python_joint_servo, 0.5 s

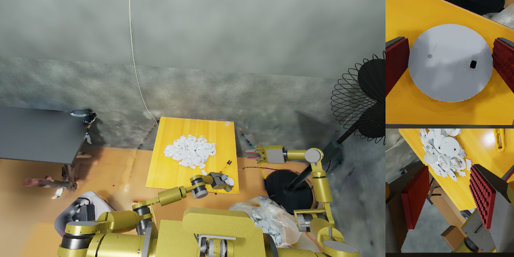R joints -61 72 -102 93 68 -82 -111, 584 -258 224, 29 77 -58, -60 -32 -73, 35. L joints -111 -112 155 -59 -7 43 -5, 493 -167 22, 32 -62 -71, -88 -47 1, 67. Camera -79 61 1270, 62 2 -78, 7 -100 3
right.servo_j([-1.056, 1.255, -1.773, 1.619, 1.179, -1.435, -1.930])
right.gripper.move(0.035)
left.servo_j([-1.943, -1.952, 2.697, -1.031, -0.123, 0.750, -0.094])
left.gripper.move(0.067)

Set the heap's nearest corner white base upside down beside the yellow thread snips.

right.gripper.move(0.037)
left.servo_j([-1.943, -1.939, 2.713, -1.032, -0.124, 0.731, -0.112])
left.gripper.move(0.058)
